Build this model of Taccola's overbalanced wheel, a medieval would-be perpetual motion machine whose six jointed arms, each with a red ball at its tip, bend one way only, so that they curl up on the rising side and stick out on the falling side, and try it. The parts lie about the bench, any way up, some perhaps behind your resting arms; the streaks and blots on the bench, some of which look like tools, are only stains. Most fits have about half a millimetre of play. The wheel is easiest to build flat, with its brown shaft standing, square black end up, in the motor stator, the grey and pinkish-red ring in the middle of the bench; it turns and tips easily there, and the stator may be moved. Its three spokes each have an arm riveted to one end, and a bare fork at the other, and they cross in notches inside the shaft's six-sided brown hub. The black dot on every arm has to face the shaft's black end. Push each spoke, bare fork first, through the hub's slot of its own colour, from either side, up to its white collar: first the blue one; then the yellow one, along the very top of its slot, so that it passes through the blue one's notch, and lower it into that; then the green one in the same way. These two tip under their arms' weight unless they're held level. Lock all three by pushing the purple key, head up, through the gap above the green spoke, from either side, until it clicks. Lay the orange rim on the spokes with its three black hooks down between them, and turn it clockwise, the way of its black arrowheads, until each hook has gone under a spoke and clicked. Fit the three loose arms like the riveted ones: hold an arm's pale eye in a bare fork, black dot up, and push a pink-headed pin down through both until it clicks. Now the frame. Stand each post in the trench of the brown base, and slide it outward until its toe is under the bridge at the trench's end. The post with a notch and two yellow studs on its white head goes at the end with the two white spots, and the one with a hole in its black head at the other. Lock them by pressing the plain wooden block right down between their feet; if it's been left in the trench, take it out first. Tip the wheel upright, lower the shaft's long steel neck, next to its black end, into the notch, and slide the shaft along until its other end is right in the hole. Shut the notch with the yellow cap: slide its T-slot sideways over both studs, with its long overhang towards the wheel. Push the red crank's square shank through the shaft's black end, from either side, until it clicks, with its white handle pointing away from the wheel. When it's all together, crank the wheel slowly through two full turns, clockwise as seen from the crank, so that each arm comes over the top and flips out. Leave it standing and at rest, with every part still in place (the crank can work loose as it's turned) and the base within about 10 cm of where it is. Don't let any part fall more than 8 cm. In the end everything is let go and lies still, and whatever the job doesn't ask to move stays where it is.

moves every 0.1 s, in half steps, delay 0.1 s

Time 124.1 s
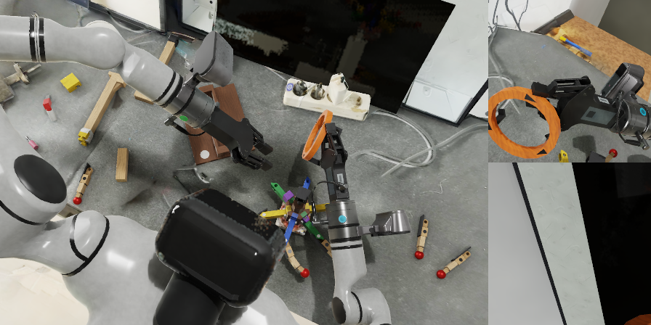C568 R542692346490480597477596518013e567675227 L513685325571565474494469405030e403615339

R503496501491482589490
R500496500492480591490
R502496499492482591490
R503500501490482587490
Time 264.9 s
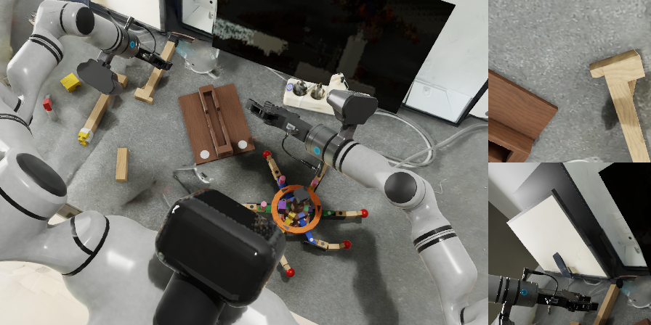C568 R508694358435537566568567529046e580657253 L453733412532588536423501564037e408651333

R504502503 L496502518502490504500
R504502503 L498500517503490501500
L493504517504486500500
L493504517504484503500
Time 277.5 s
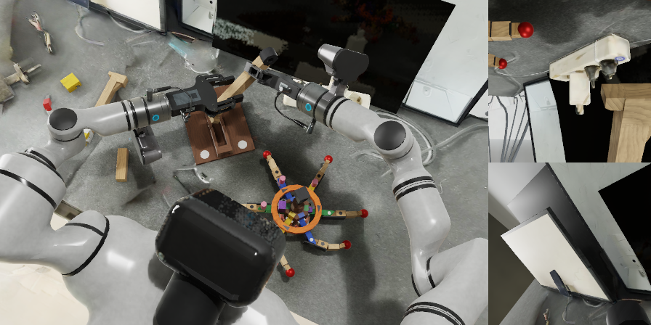C568 R506690377436537567568568527022e570653269 L497699370591520537462501592040e400670292

R494494489506490494490 L460492481498510508506
R488486477515480490490 L486490482496522514506
R486484474518476491490 L494482485498528517500
R486486474516478492490 L494484485496530518500
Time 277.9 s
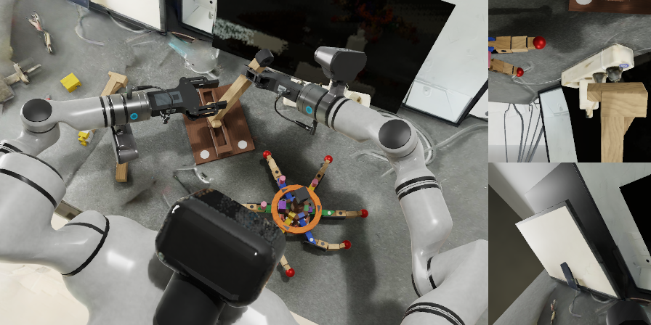C568 R504688374432536563569561539022e570653269 L491696365592526528471502596045e394664294

R483486473515478490490 L493486488496530518500
R482484471517476489490 L493484488498528517500
R486482474517476489490 L493484488498528517500
R486482474515476490490 L492486486495528516500
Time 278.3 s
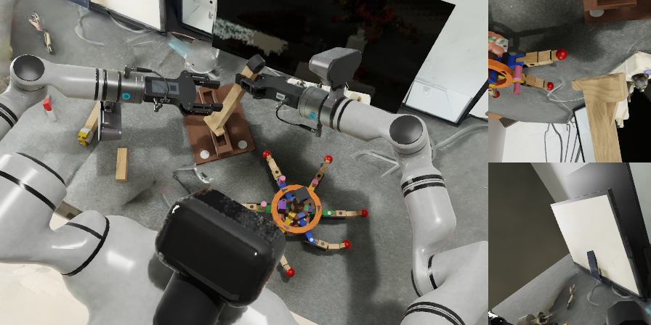C568 R500685368424535555565550558022e570653269 L490693362592538507491503600046e390655308

R484480474516476492490 L495484487495528516500
R484482474518476491490 L495482487497530515500
R483482473517478489490 L495482487497530515500
R485482472517478489490 L495482487498528517500
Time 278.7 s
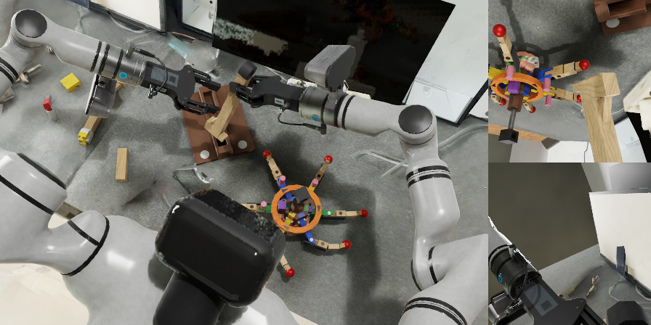C568 R497681362418534546556537574022e569650272 L489690359587547487511507599046e393646322

R487482475517478489490 L496482488497526515500
R490486481512482493490 L497484490498522513500
R490486485511486494490 L498488492498518510500
R494492492505492497490 L498494496498510505500
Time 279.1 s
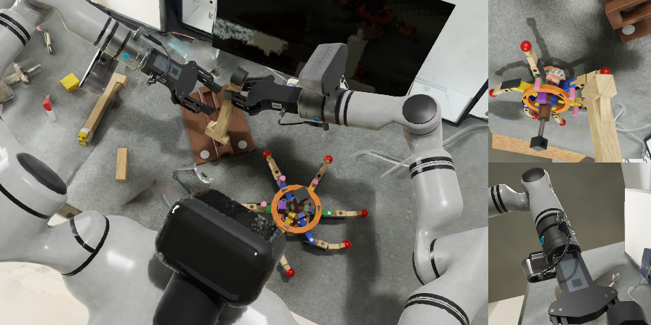C568 R494679357414536537547525585022e569648273 L488687356579555471527511596046e399640332

R496494493505492497490 L496496497500508504500
R496494493507492496490 L495496496498510505500
R493490490507490496490 L496494497499510507500
R493490490507490496490 L495494496499510507500
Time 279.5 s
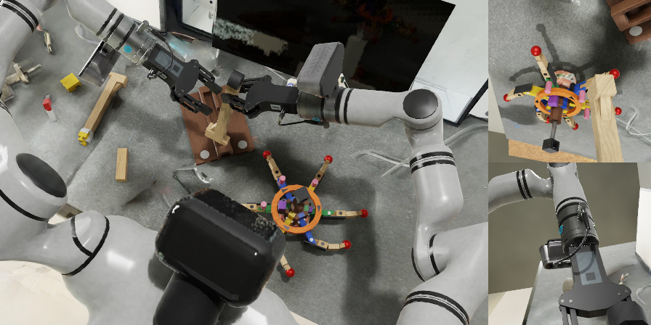C568 R493678355413537533542520588022e568646275 L488686355574557465534514593046e403637337

R495490491507492496490 L495494496499510507500
R497494495505494497490 L496498497500508504500
R499496498
hold
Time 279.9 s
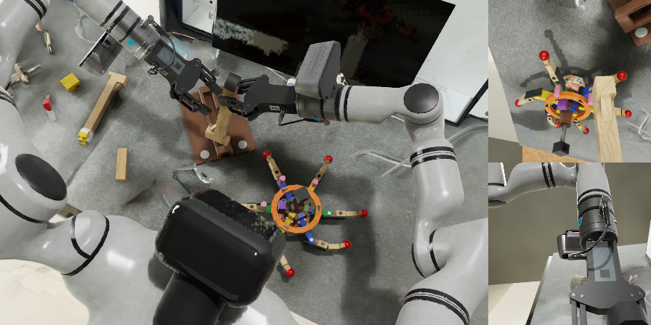C568 R492676354412537530538515591022e568645276 L488684354570559460539515591046e406635339

hold
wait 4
L511510494
L521518489
L523520488
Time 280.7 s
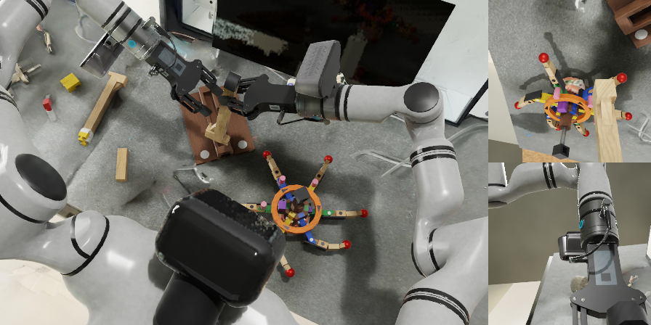C568 R492676354412537530538515591022e568645276 L489686354570560460539515591046e407635339

L518516491
L516512492
L513510491
L508508494
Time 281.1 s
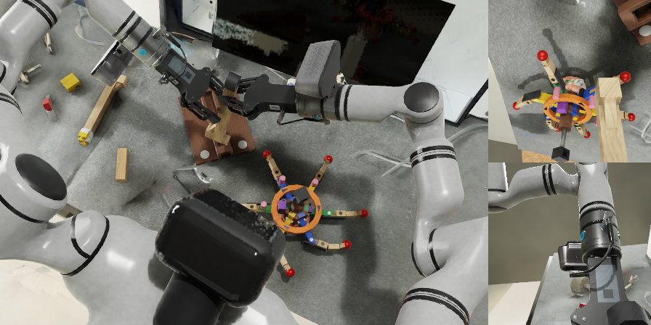C568 R492676354412537530538515591022e568645276 L492689352570560460539515591046e407638339

L507508496
L509508495
L512508493
L511508494
